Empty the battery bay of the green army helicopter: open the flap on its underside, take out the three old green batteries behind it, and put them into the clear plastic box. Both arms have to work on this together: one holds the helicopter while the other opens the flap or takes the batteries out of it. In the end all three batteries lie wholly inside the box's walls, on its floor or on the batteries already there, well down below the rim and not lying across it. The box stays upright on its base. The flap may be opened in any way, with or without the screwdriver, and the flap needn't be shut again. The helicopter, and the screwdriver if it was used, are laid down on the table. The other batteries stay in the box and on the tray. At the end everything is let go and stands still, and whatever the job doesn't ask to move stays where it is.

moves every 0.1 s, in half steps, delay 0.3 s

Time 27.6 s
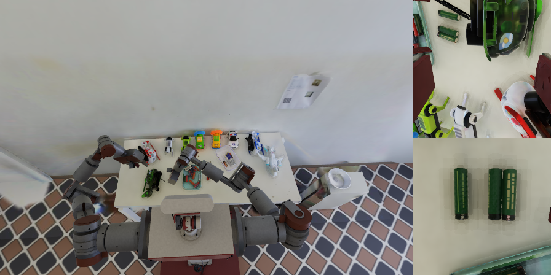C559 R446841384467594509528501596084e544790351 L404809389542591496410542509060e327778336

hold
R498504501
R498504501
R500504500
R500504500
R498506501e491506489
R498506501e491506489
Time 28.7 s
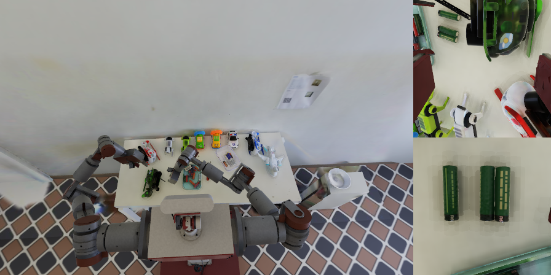C559 R446843385468594510528500596084e544791350 L404809389542591496410542509060e327778336

R498506501
R500506500
R500506500
R498506501
hold
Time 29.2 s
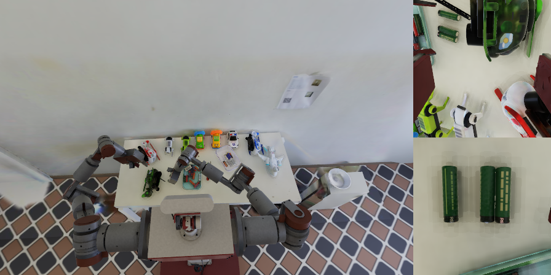C559 R446844385468594509529500596084e544791350 L404809389542591496410542509060e327778336

R500502500499500498495
R500504500499500498495
R498504501
R500506500
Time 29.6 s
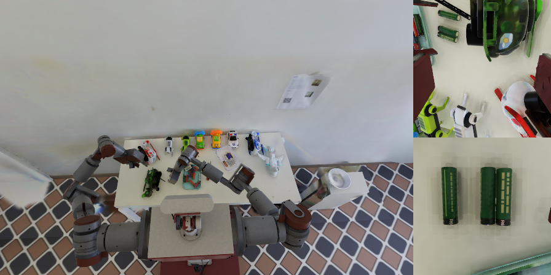C559 R446845386468594509529501596082e544791349 L404809389542591496410542509060e327778336

R500506500
R500506500
R498506501
hold
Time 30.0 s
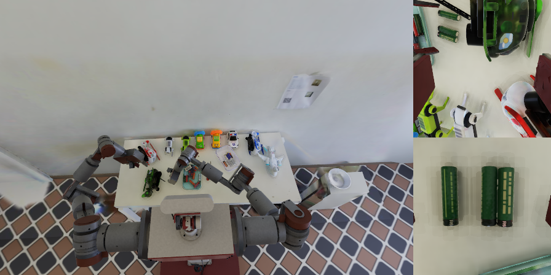C559 R445846386468594509529501596081e543791349 L404809389542591496410542509060e327778336

hold
R500504500
R500506500e495506491
R498506501
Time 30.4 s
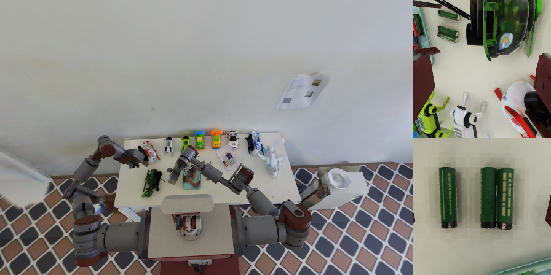C559 R445846386468594509529501596081e543791349 L404809389542591496410542509060e327778336

R498506501
R498504501
R500504500
R500504500
R498504501
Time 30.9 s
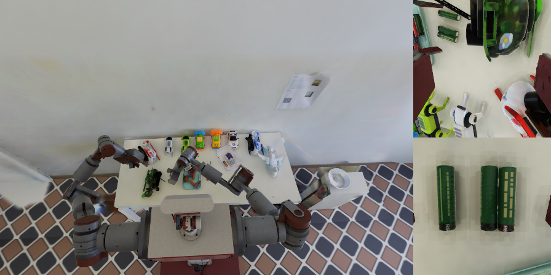C559 R445848386469595509528501596081e542792348 L404809389542591496410542509060e327778336

R498504501
R498506501
R500506500
R500506500
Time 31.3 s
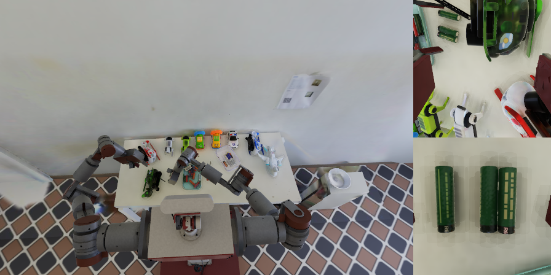C559 R445848386468595509529501596081e542792348 L404809389542591496410542509060e327778336

R498506501
R498504501
hold
R500504500
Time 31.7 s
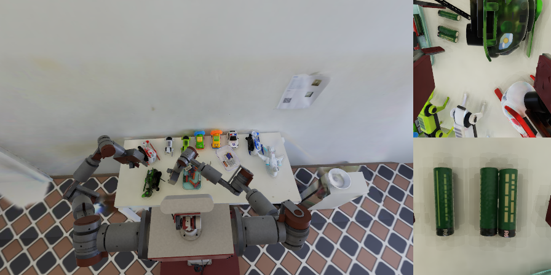C559 R445849386468594509529501596081e542792347 L404809389542591496410542509060e327778336

R498506501
R498506501
R498506501
R498506501
R498504501
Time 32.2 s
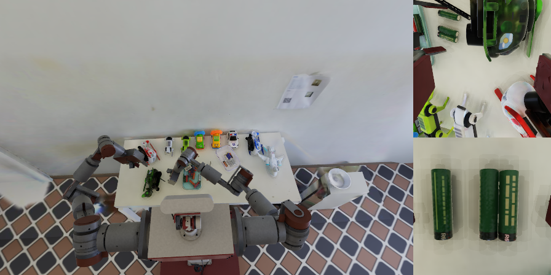C559 R444850386468594509529501596081e542792347 L404809389542591496410542509060e327778336

R500504500
R500504500
R500504500
R498506501
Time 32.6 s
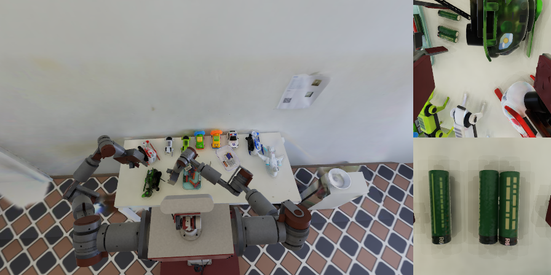C559 R444851386468594509529501596081e541792347 L404809389542591496410542509060e327778336

R498506501
hold
R498502501
R497504499
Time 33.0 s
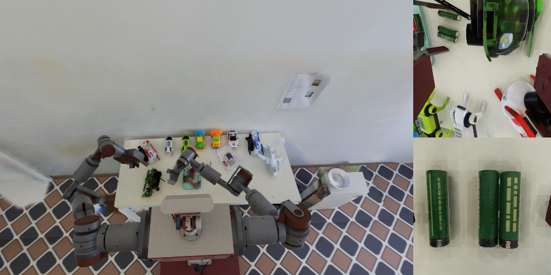C559 R444852386468594509529501596081e541792347 L404809389542591496410542509060e327778336

R497506499
R498506501
R500504500
R500504500
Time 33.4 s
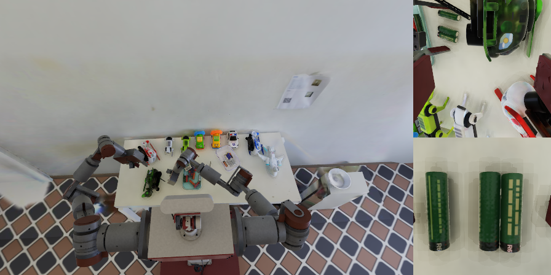C559 R443852386468594509529501596081e541792346 L404809389542591496410542509060e327778336

R498504501
R498506501
R498504501
hold
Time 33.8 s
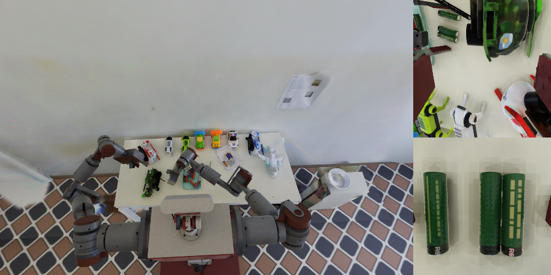C559 R443853386468594509529501596081e541792346 L404809389542591496410542509060e327778336

hold
hold
hold
R500500500500500500484
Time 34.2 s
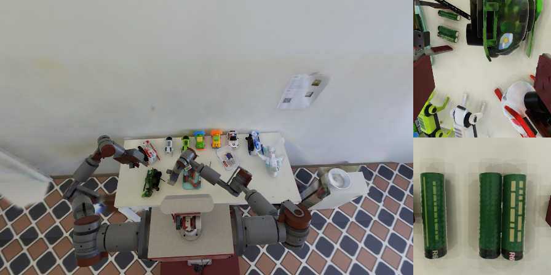C559 R443854387468594509529501596081e541792346 L404809389542591496410542509060e327778336

R500500500500500500484
R500500500500500500493
hold
hold
hold
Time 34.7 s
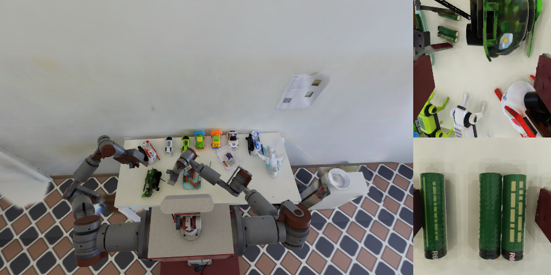C559 R443854387468594509529501596067e541792346 L404809389542591496410542509060e327778336

R500500500500500500484
R500500500500500500484
R500500500500500500493
hold
hold
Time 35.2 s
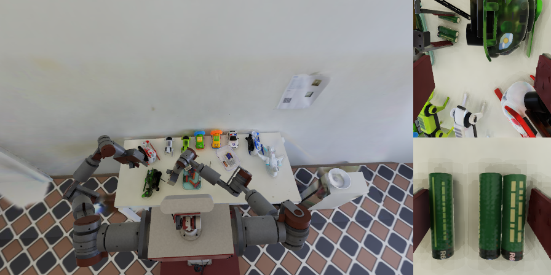C559 R443854387468594509529501596053e541792346 L404809389542591496410542509060e327778336

hold
R500500500500500500460
R500500500500500500460
R500500500500500500463
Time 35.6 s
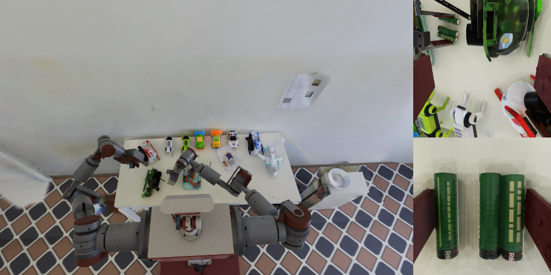C559 R443854387468594509529501596045e541792346 L404809389542591496410542509060e327778336

R500500500500500500463
R500500500500500500463
R504484500
R507468500
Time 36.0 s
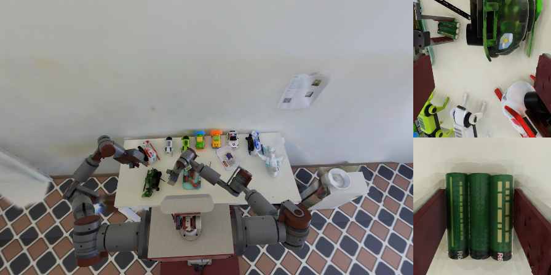C559 R443854387468594509529501596038e541792346 L404809389542591496410542509060e327778336

R521436504
R535410508
R552406514
R566410518
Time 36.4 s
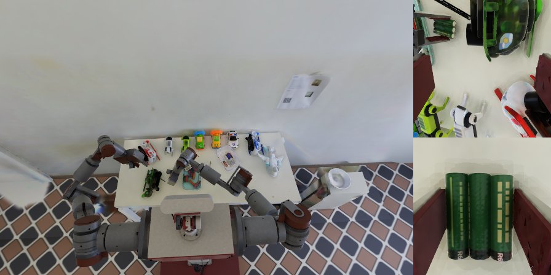C559 R446845386469595508528501596038e544791349 L404809389542591496410542509060e327778336

R542450513
R513488506
hold
hold
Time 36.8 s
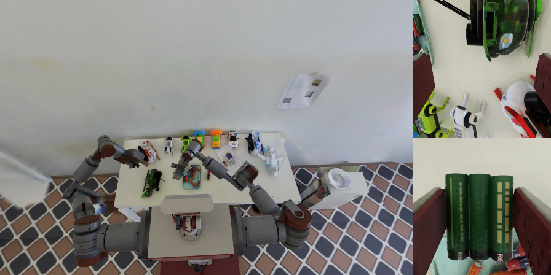C559 R456830389469594509528500596038e548789354 L404809389542591496410542509060e327778336

hold
R505502504e504500502
R521506513501494497490e516502507
R544512523500488496490e530502513
R567516535499484494490e546502520
R586520545499482494490e562502524
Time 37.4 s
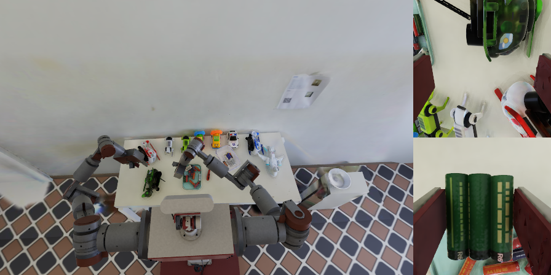C559 R457831390469595508526500596038e552789356 L404809389542591496410542509060e327778336

R603520551497478495490e572502525
R617518555497476495490e581500525
R626514554498476497490e588496525
R631510551496474498490e594494522
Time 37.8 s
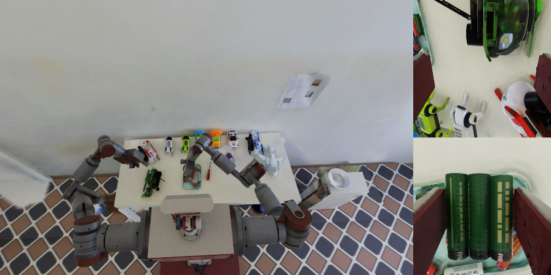C559 R477835399473596502508500600038e565789360 L404809389542591496410542509060e327778336

R634504548496472500490e593490518
R633498543497474502490e593490513
R629494539499476503490e592488507
R620490532500476504490e587488503
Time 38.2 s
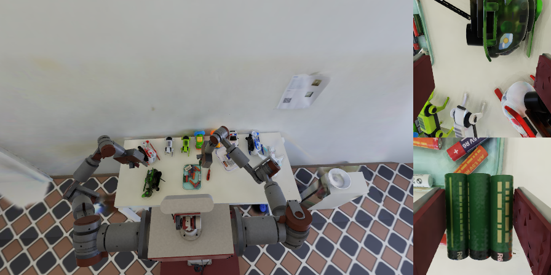C559 R501837408474596495489502599038e581789364 L404809389542591496410542509060e327778336

R609488525500478507490e579488501
R596488518500482507490e570488497
R580488514500486504490e555490496
R557490511502490503490e540490498
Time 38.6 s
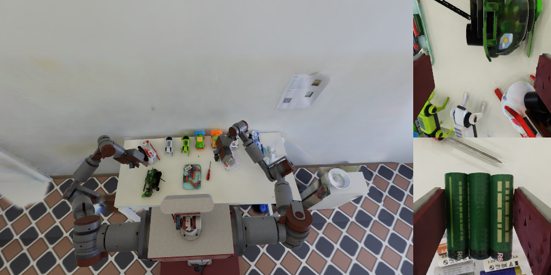C559 R528835415471595489468501595038e599786365 L404809389542591496410542509060e327778336

R534494506e524494498
R514498501e509498499
hold
hold
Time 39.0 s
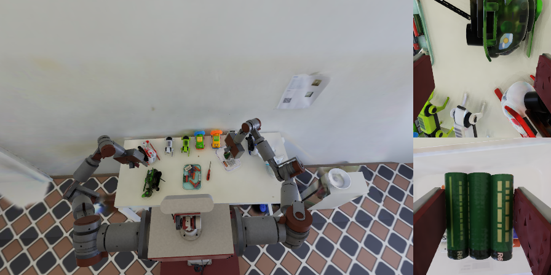C559 R539834417470595488463500593038e607785365 L404809389542591496410542509060e327778336

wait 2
R500512500
R499522498
R499526498
R499528498e481522488
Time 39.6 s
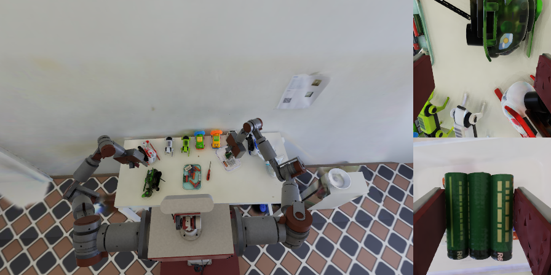C559 R539833417470595488463500593038e608785364 L404809389542591496410542509060e327778336

R500528500498498501490e479524487
R498528497
R499526498
R499526498
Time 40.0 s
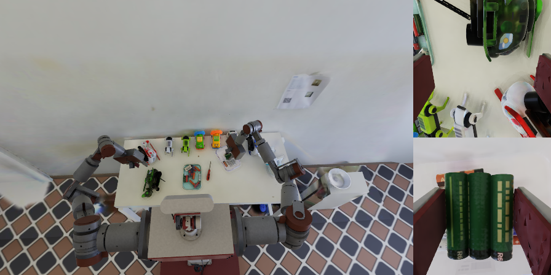C559 R539839417470594488462500592038e607788362 L404809389542591496410542509060e327778336

R500528500
R500528500e484518488
R500520500e481518488
R499514498
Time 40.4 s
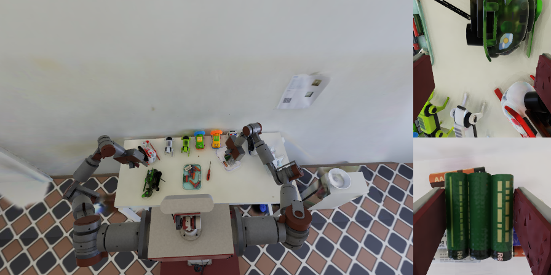C559 R539844417469594487462500592038e605790360 L404809389542591496410542509060e327778336

R499508498500500500517
R499502498500500500517
R500500500500500500512
hold
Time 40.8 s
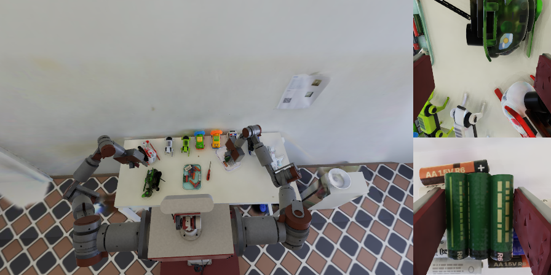C559 R539848417470594487462500592041e603793359 L404809389542591496410542509060e327778336

hold
hold
R500482500
R500464500
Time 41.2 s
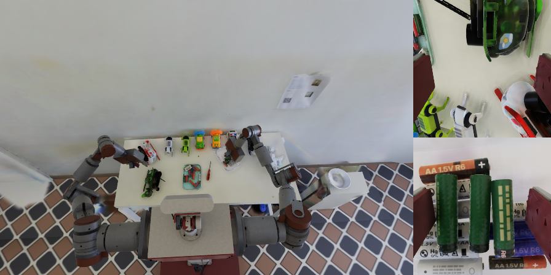C559 R539848417470594487462500592055e603793359 L404809389542591496410542509060e327778336

R500444500
R501428502
R525416495502500499513e506486510
R551410484500500500513e521488504
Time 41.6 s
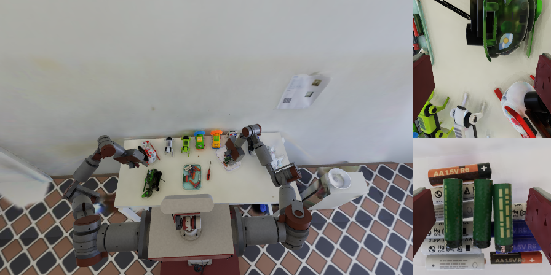C559 R538840416470594487461501592055e604791360 L404809389542591496410542509060e327778336

R565412481500500500521
R571416482500500500517
R543452491500502500506
R513488499
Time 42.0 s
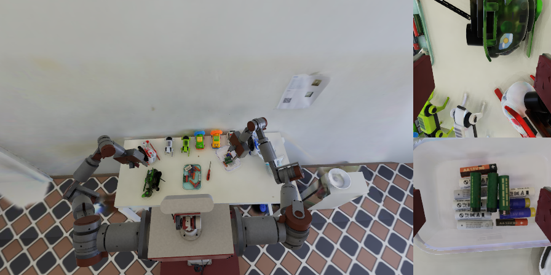C559 R547824413470594486461501592078e607788362 L404809389542591496410542509060e327778336

hold
hold
hold
hold
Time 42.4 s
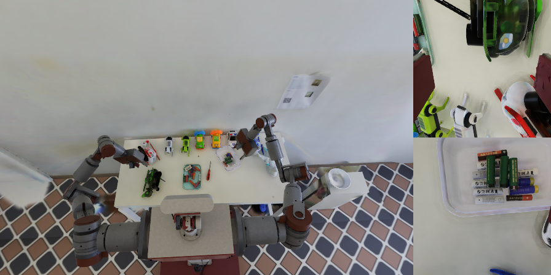C559 R553817413470594487462500593084e612785362 L404809389542591496410542509060e327778336

hold
hold
hold
hold
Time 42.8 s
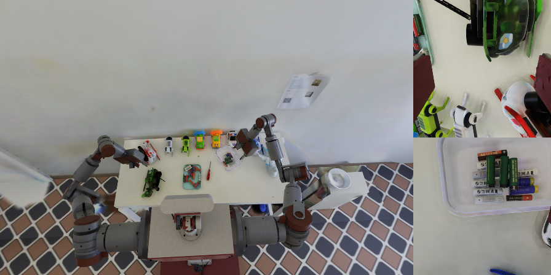C559 R553817413470594487462500593084e612785362 L404809389542591496410542509060e327778336

hold
hold
hold
hold
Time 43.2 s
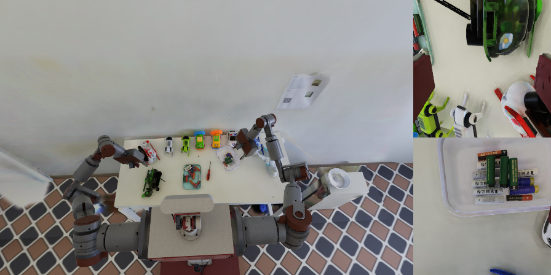C559 R553817413470594487462500593084e612785362 L404809389542591496410542509060e327778336

hold
hold
hold
hold
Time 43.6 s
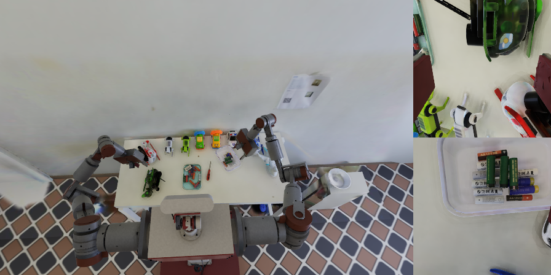C559 R553817413470594487462500593084e612785362 L404809389542591496410542509060e327778336

done
